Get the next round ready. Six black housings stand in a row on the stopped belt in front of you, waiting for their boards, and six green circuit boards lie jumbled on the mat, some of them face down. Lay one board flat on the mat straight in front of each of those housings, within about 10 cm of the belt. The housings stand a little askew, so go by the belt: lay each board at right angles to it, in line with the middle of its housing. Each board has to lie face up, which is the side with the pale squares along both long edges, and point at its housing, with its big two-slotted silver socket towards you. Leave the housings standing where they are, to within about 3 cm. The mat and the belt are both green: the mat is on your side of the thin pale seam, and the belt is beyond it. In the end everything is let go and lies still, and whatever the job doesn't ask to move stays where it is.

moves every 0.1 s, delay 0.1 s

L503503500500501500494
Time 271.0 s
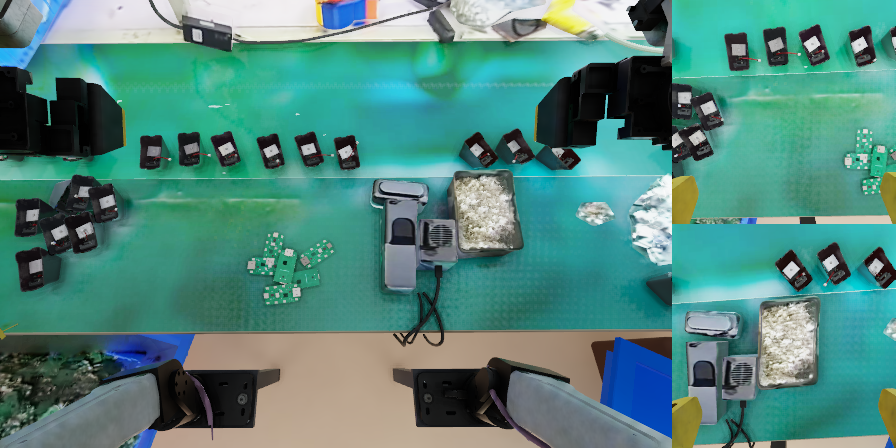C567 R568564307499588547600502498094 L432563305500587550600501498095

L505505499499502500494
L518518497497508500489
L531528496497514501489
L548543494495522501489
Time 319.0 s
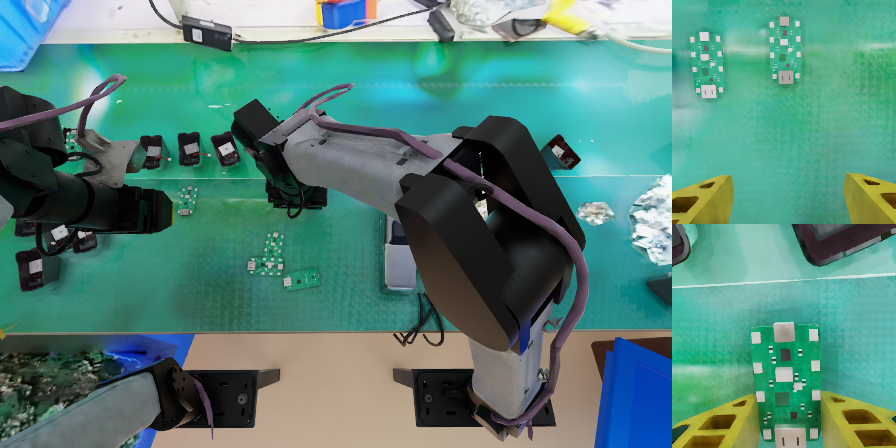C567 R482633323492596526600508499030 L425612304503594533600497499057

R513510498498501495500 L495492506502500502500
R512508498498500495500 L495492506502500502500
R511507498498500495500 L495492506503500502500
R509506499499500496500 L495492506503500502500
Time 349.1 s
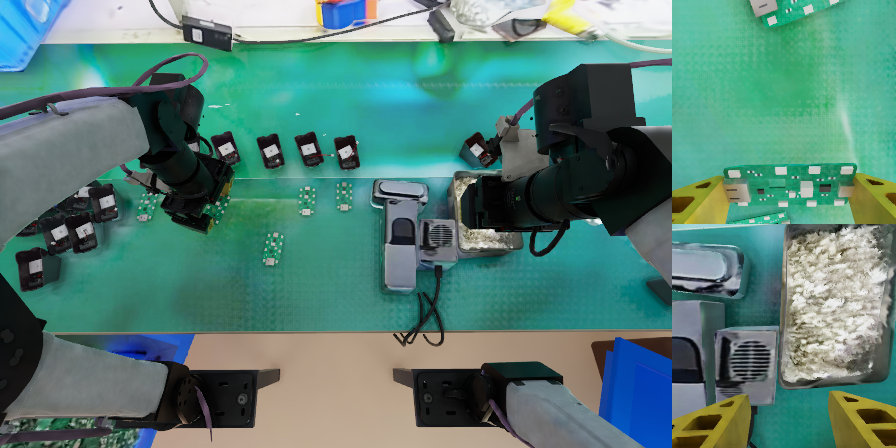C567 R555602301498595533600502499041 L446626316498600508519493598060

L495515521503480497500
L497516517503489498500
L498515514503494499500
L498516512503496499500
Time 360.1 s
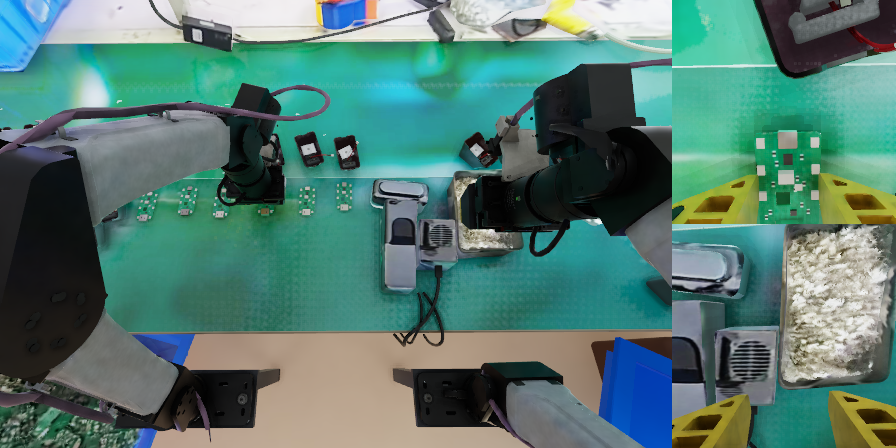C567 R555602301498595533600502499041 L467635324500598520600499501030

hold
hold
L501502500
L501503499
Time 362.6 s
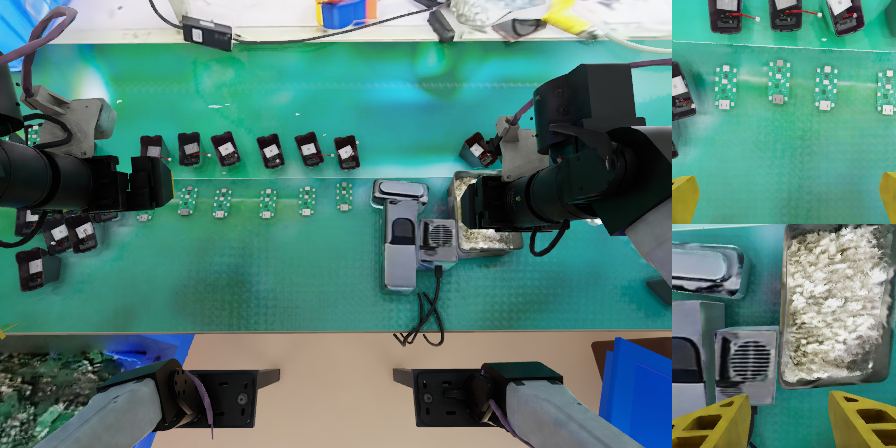C567 R555602301498595533600502499041 L429592304499589546600498506094

L503495497504507501500
L504497499504504500500
L504498500503503500500
L503495502504502500500
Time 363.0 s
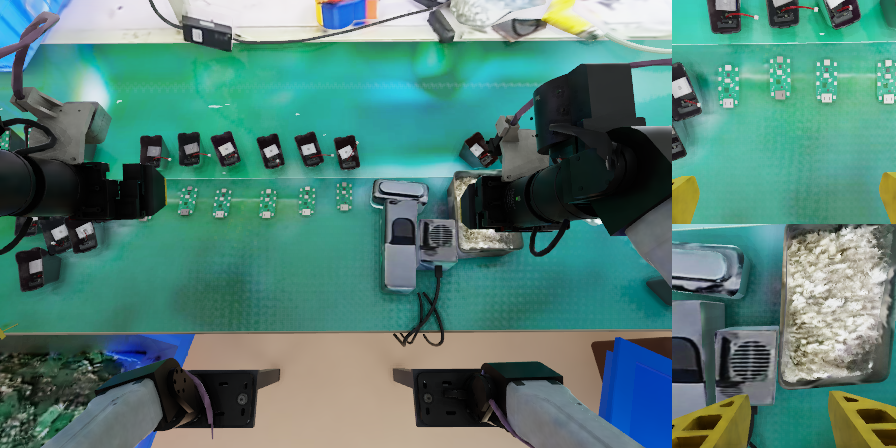C567 R555602301498595533600502499041 L429591302501589546600499501094

L502493502505502500500
L502493502504501500500
L502493503505501501500
L502492503505501501500
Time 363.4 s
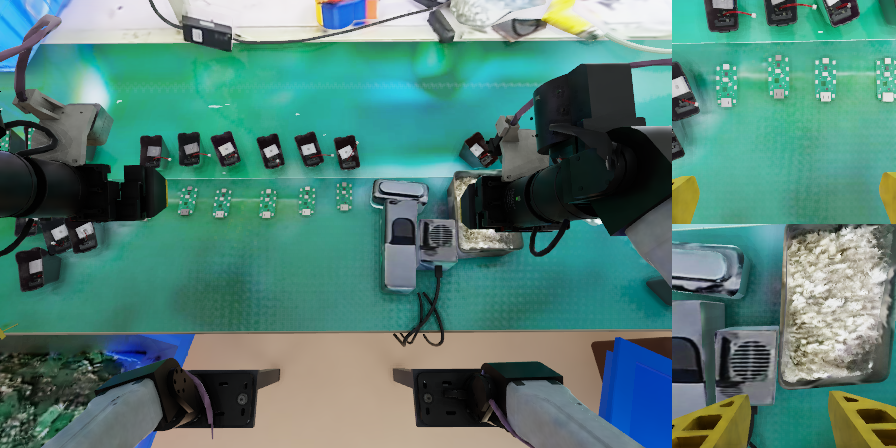C567 R555602301498595533600502499041 L429592302501589546600499500094

L502492503505501501500
L502492502504501501500
L502492503504501501500
L502492502504501501500
L502492502504501501500
L501492502504501501500
L502492503504501501500
L502492503504501501500
L502492503504501501500
L501492502504501501500
L501492502504501501500
L501492502504501501500
L502493503504501501500
L502493503504501500500
L501494502504501500500
L500495502503501500500
L501495502503501500500
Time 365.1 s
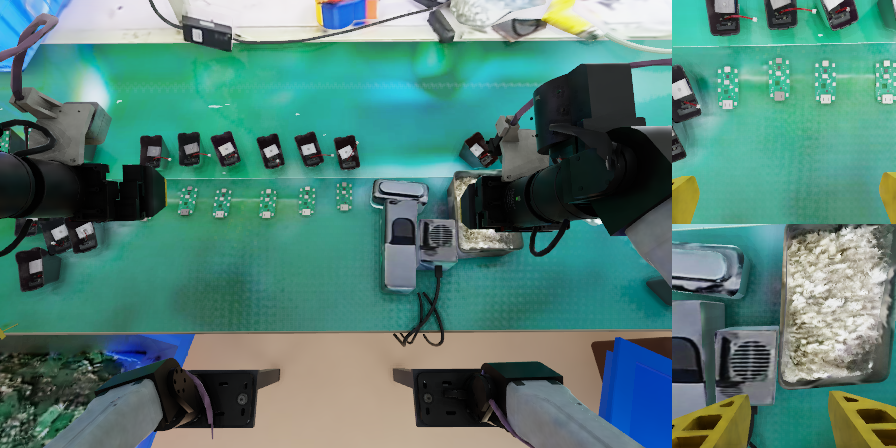C567 R555602301498595533600502499041 L429591302501588547600499500094

L501496502
L501496502
L501496502
L501496502
L501496502
L501497502
L501498502
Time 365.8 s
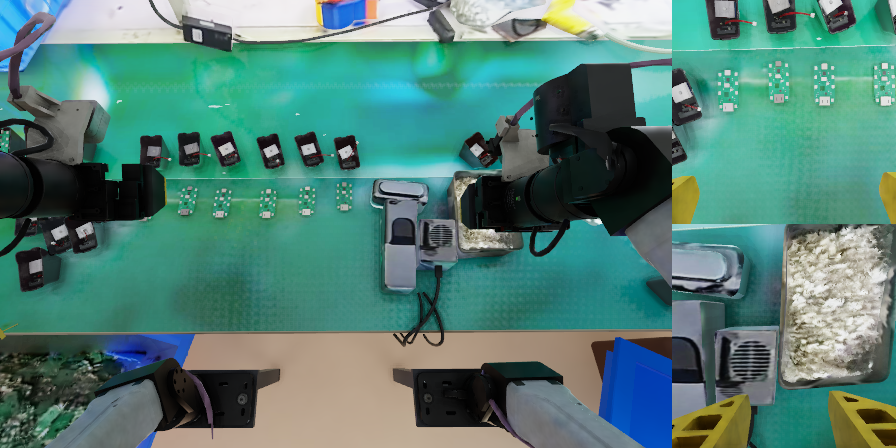C567 R555602301498595533600502499041 L429590303501587549600499499094

hold
hold
hold
hold
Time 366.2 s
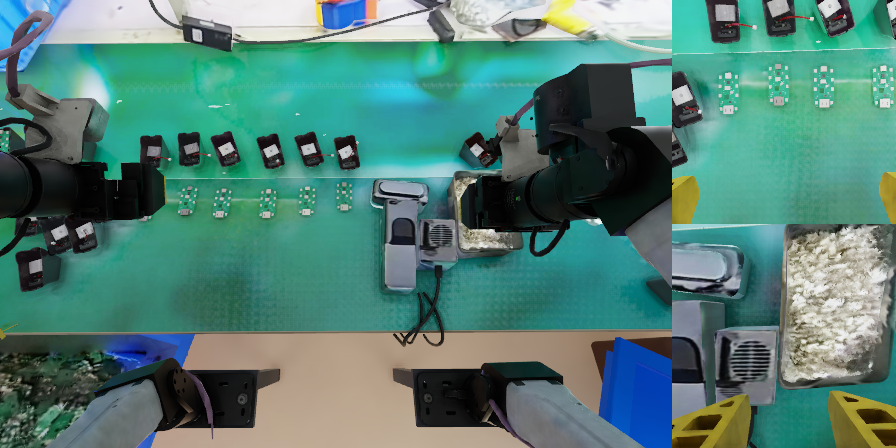C567 R555602301498595533600502499041 L429590303501587549600499499094

hold
hold
hold
hold
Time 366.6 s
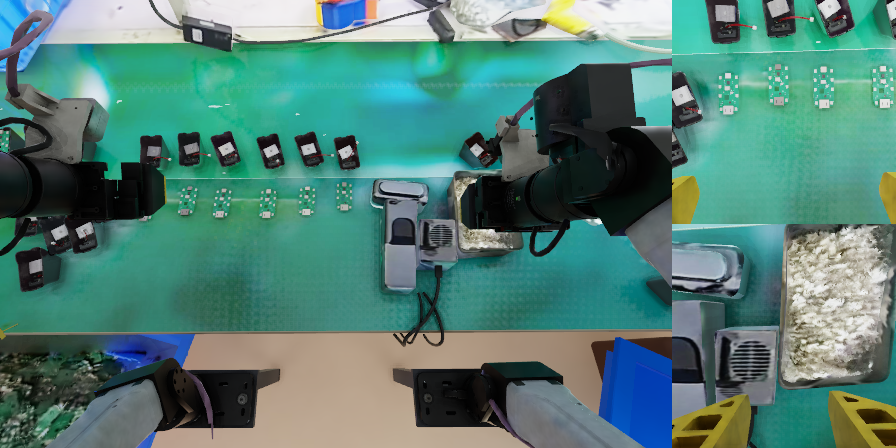C567 R555602301498595533600502499041 L429590303501587549600499499094

done
